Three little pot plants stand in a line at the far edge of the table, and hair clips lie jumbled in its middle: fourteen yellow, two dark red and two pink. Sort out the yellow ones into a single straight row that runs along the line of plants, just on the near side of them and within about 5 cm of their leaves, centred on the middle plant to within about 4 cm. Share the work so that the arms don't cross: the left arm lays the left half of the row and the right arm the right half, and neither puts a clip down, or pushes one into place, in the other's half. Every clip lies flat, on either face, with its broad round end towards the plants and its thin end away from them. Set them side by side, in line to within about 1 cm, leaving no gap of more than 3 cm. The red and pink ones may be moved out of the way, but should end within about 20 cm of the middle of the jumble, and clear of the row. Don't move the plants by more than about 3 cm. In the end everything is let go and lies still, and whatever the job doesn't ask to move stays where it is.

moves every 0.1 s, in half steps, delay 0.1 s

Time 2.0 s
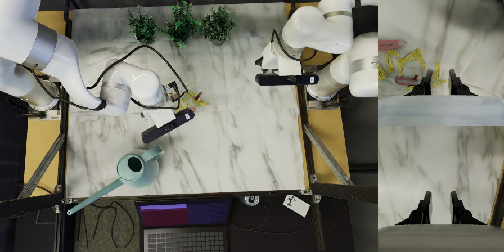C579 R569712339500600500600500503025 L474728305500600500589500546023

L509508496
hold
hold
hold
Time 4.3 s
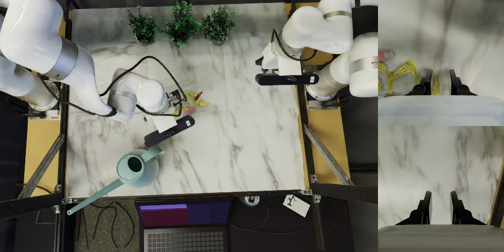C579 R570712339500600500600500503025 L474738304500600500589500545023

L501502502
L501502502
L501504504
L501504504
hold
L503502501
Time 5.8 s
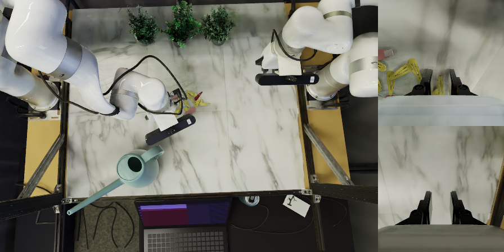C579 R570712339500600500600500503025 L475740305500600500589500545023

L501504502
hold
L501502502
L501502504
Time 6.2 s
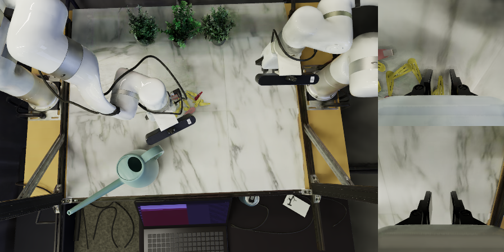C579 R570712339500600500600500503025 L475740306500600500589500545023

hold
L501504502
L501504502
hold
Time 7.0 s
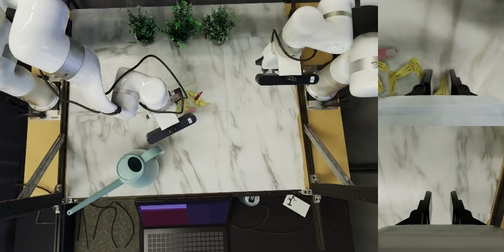C579 R570712339500600500600500503025 L475741306501600500589500545023

hold
hold
L498500501500500500477
L498500501500500500477
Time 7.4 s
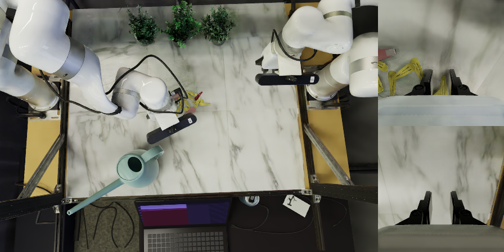C579 R570712339500600500600500503025 L475741306500600500589500545014

L500500500500500500486
L500500500500500500492
L500500500500500500492
L500500500500500500492
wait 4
L500490500
L500482500
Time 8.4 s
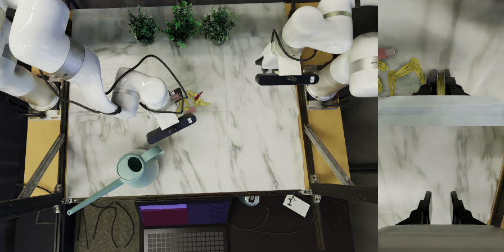C579 R570712339500600500600500503025 L475740307500600500589500545010

L504466509499502498492
L505458517499506498492
L515456554499516498492
L524460587500524500492
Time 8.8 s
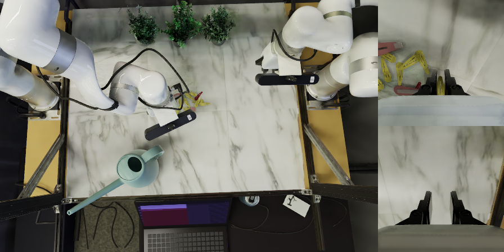C579 R570712339500600500600500503025 L476733312500600500593500538010

L534474616500528500492
L539488629499534498492
L534508633500532500492
L532518627500532500492
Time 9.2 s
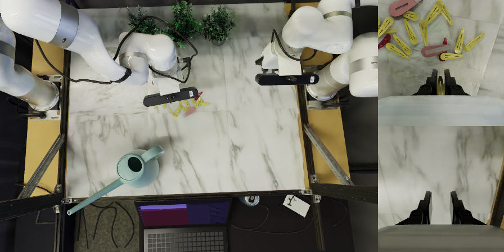C579 R570712339500600500600500503025 L483730338500600500599500513010

L525528595500524500492
L521532567500514500492
L511534532500508500492
L504530511
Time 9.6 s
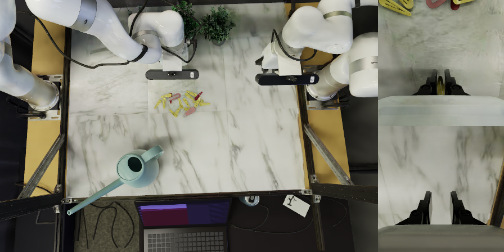C579 R570712339500600500600500503025 L487737354500600500600500500010

L500524500
L499516498
L499508498500500500514
L500502500500500500507
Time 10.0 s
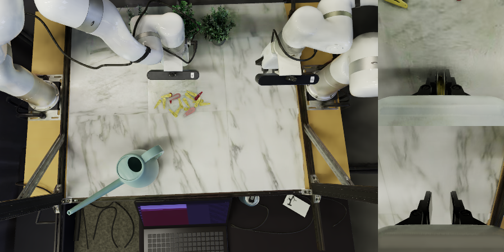C579 R570712339500600500600500503025 L487740354500600500600500500011

hold
hold
hold
hold
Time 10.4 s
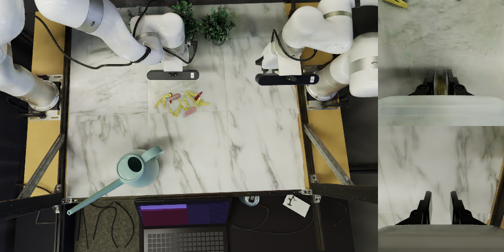C579 R570712339500600500600500503025 L487740354500600500600500500016

L499492498
L500484500
L500470494500504500500
L497460486500506500500
L483458457501518497507
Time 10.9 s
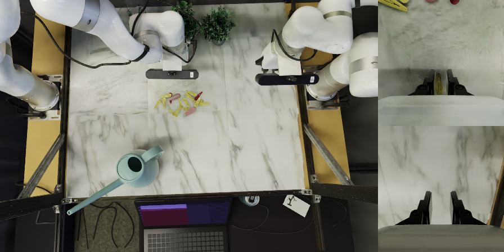C579 R570712339500600500600500503025 L486735353499600500600501498016

L469462435501528497507
L456478412500536500506
L451490405500542500500
L446500399501544502500
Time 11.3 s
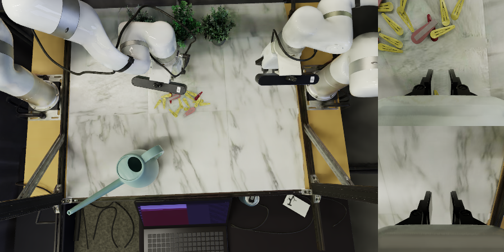C579 R570712339500600500600500503025 L479730335501600500596499472023

L447502401500542500500
L453502411500538500500
L457502425500532500500
L475500454500520500500
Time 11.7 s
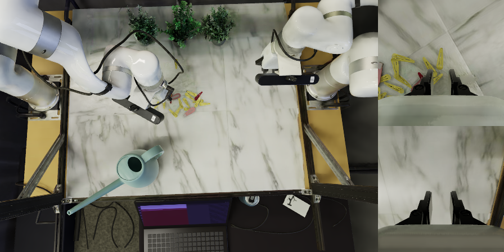C579 R570712339500600500600500503025 L469730317501600500584500446023

L487500477500510500500
L496500491
hold
hold
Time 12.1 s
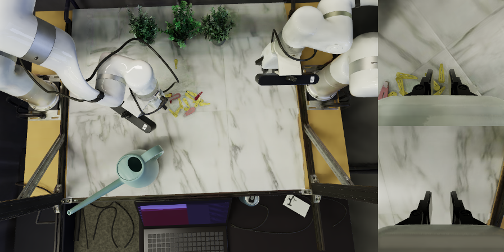C579 R570712339500600500600500503025 L467730314500600500582500442023

hold
L500510500
L500520500
L496534501
L496542500
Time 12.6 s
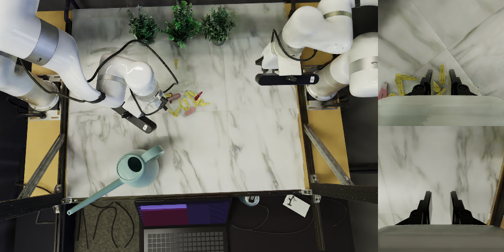C579 R570712339500600500600500503025 L468734314501600500582499442023

L496538500
L496530500
L498520501
L498512501
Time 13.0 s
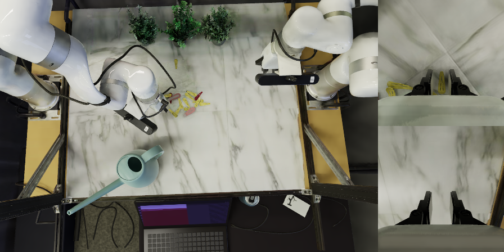C579 R570712339500600500600500503025 L467740314501600500582499442023

L500506500501500502477
L500504500501500502477
L502502499500500500486
L500500500500500500491
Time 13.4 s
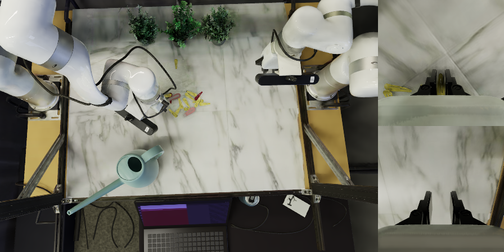C579 R570712339500600500600500503025 L467741314500600500582500442011

L498500501500500500491
L498500501500500500491
L500492500
L500482500
L505468507500496500491
L509458516499494498491
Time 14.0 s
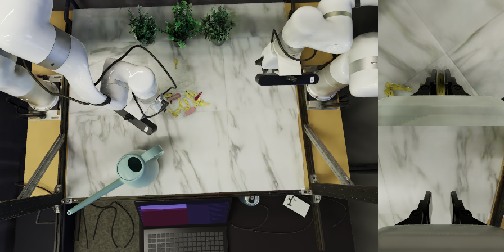C579 R570712339500600500600500503025 L466738314499600500582501443011

L520454550499480498491
L527458578499466498491
L539474601499456498491
L541488613499452498491
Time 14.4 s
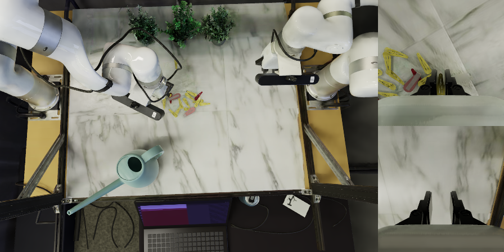C579 R570712339500600500600500503025 L472730329500600500593500463011

L540506615500452500491
L539518612502454499491
L529528583500466500491
L519532559500476500491
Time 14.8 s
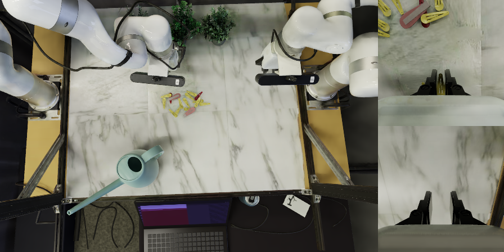C579 R570712339500600500600500503025 L479733351500600500600500494011

L510532530500488500491
L504530511
L501522502
L501516502
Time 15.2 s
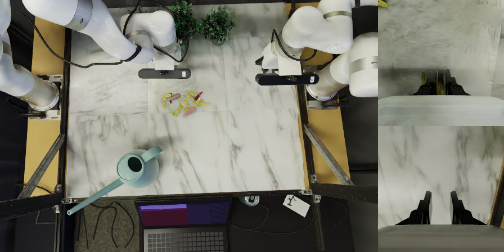C579 R570712339500600500600500503025 L480739354500600500600500499011

L501508502500498500514
L500502500500498500508
L501498502500500500506
hold
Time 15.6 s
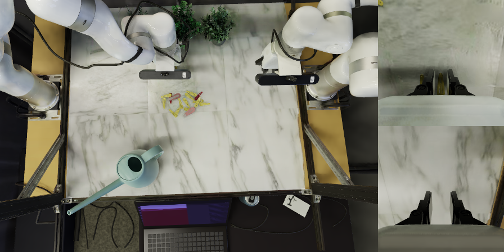C579 R570712339500600500600500503025 L480741354500600500600500500019

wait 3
L500492500
L500482500
L502468495501508497500
L503460490501516497500
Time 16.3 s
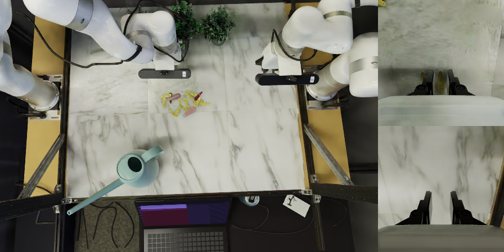C579 R570712339500600500600500503025 L480737355500600500600500498019

L501460470500544500500
L502464452500570500500
L502476436500590500500
L502488430500602500500
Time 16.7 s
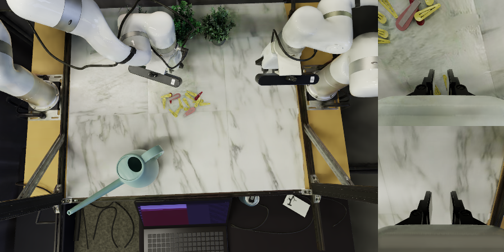C579 R570712339500600500600500503025 L481730345501600500586500449019

L501498426500604500500
L499500427500604500500
L501502426500606500500
L501502426500606500500
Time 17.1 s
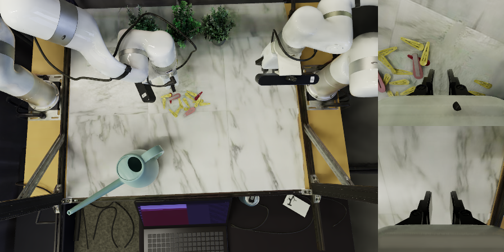C579 R570712339500600500600500503025 L481730330500600500521500402019

L501502428500604500500
L501502428502604499500
L502504436502590499500
L501504444500578500500
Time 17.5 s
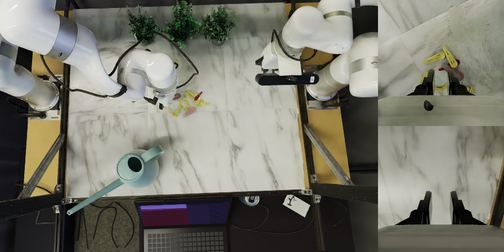C579 R570712339500600500600500503025 L481730315501600500448500415019

L501502465500548500500
L501500482500522500500
L500500494500508500500
hold
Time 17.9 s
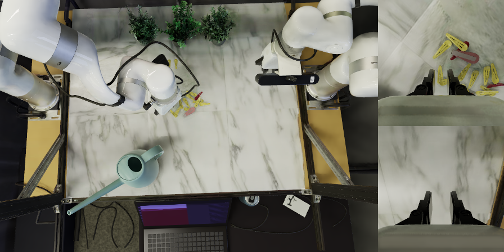C579 R570712339500600500600500503025 L481730311501600500429501430019

hold
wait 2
L500512500
L500522500
L498536501
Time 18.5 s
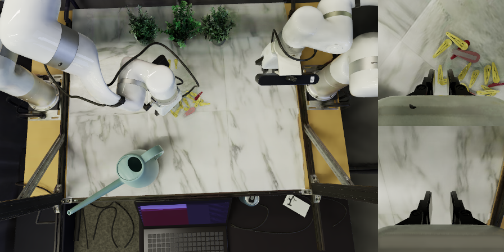C579 R570712339500600500600500503025 L481732311501600500429501430019

L498542501
L496538500
L496530501
L498520501
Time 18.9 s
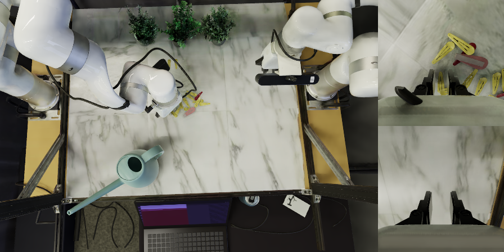C579 R570712339500600500600500503025 L481739311501600500429501429019

L498514501
L500506500501502502482
L500504500501502502482
L500502500500500500490
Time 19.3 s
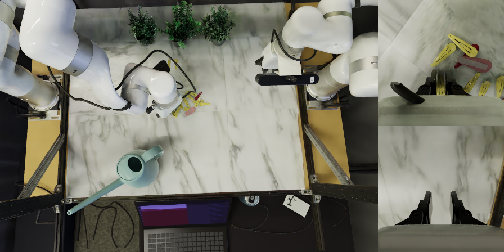C579 R570712339500600500600500503025 L481741311500600500429500430010

L498502501500500500491
L498502501500500500491
L498502501500500500491
L495500504
L492498507
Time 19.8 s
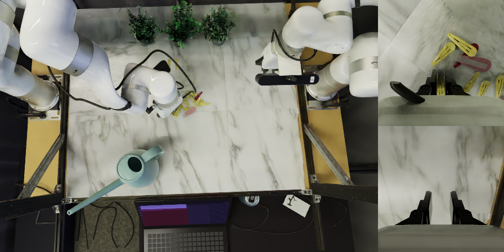C579 R570712339500600500600500503025 L481741311501600500428501430010

L486488514
L483480517
L488468518500492500491
L490460519500484500491
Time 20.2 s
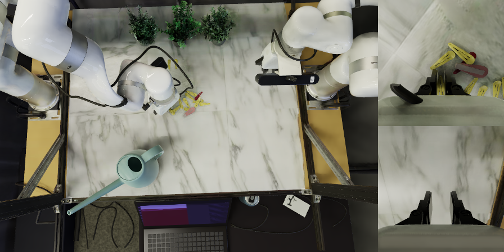C579 R570712339500600500600500503025 L478737314499600500430500429010

L495458530499458498491
L498460542499434498491
L495476552500418500491
L497486557500406500491
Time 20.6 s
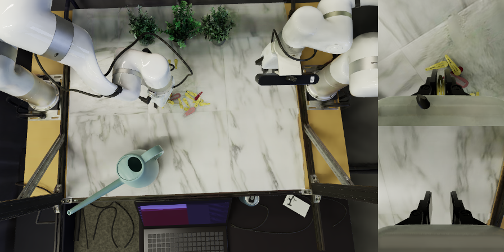C579 R570712339500600500600500503025 L477730322500600500470500405010

L494496561500404500491
L494498561500404500491
L492500561500404500491
L494498561502404499491
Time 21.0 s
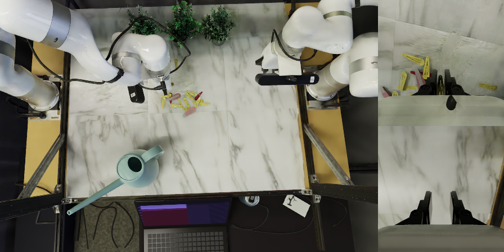C579 R570712339500600500600500503025 L475730335499600500543500410010

L494500561502404499491
L494502561499404498491
L493510559499406498491
L493520557500410500491
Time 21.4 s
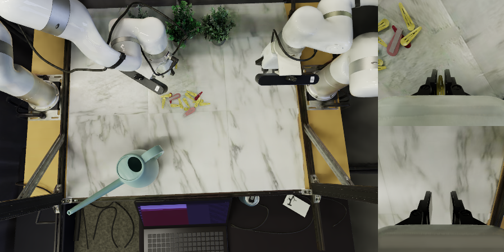C579 R570712339500600500600500503025 L474730347500600500593500463010

L494528543500434500491
L497532529500456500491
L499532513500478500491
L500532506500494500491
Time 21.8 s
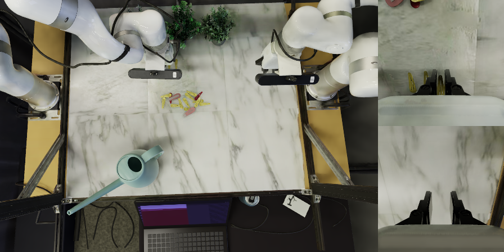C579 R570712339500600500600500503025 L473737354500600500600500499010

L499524503
L498516501
L501506502500500500514
L501502502500500500507
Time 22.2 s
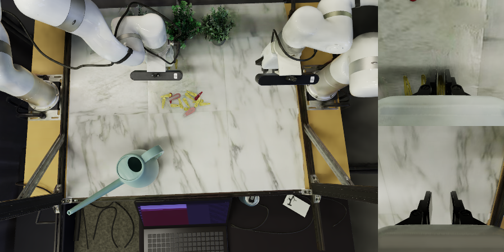C579 R570712339500600500600500503025 L473740354500600500600500499011

hold
hold
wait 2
L500492500
L500484500
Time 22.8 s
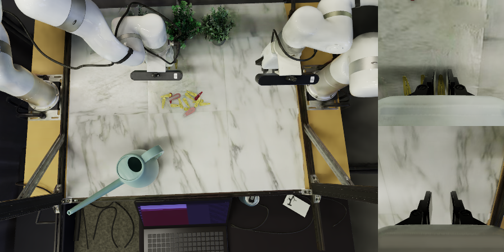C579 R570712339500600500600500503025 L473740354500600500600500499017

L501468491
L501460482
L505458444500506500507
L503464412500512500507
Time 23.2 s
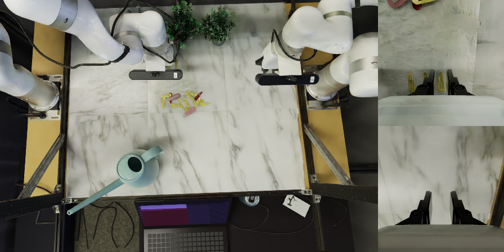C579 R570712339500600500600500503025 L473733349500600500600500499018

L504478386500514500505
L502490372500514500500
L502500381500514500500
L502502398500514500500
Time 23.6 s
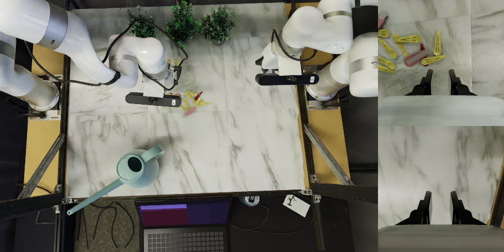C579 R570712339500600500600500503025 L474730324500600500599500489023

L501502437500508500500
L500500468
L500500489
L500500496
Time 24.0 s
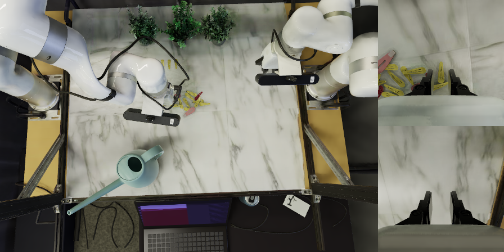C579 R570712339500600500600500503025 L474730315500600500599500486023

hold
hold
L500512500500502500500
L500522500
L496534500
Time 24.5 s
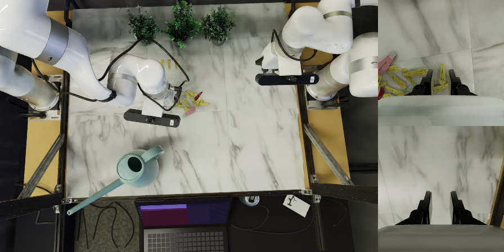C579 R570712339500600500600500503025 L475732315500600500599500485023

L496542500
L496538500
L496530500
L498520501
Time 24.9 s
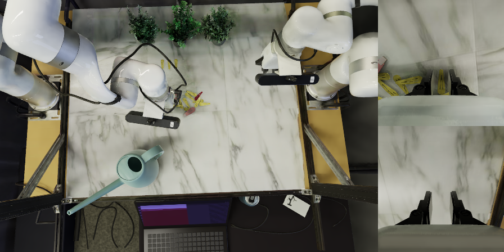C579 R570712339500600500600500503025 L474739315500600500599500485023

L498514501
L500506500500500500478
L500502500500500500478
L497498499500500500486
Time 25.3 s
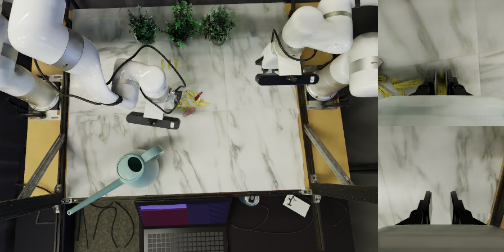C579 R570712339500600500600500503025 L474741315500600500599500485011

L497498499500500500491
L498498501500500500491
L498500501500502500491
hold
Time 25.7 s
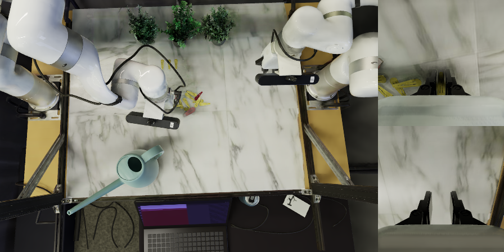C579 R570712339500600500600500503025 L474740315500600500599500484011

hold
hold
L500490500
L500482500
L500468506
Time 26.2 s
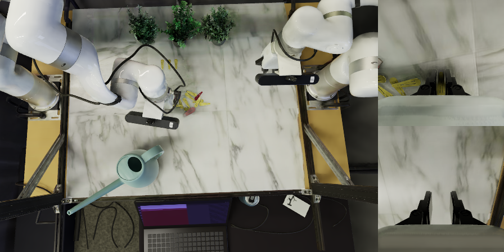C579 R570712339500600500600500503025 L474739315500600500599500484011

L500460515500498500491
L493458548500494500491
L488462576500492500491
L481478598500488500491
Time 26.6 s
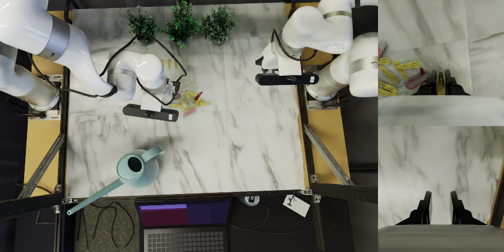C579 R570712339500600500600500503025 L472731324500600500599500487011

L478492610499486498491
L474508612500486500491
L477518609500488500491
L483530580500492500491
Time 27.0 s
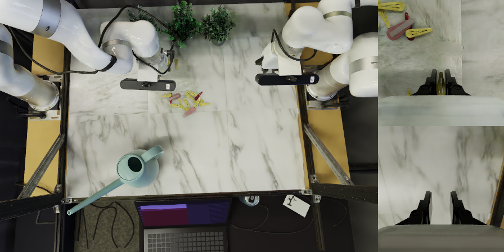C579 R570712339500600500600500503025 L468731348501600500600499496011

L486534555501492502491
L490534528
L497532510
L498524501
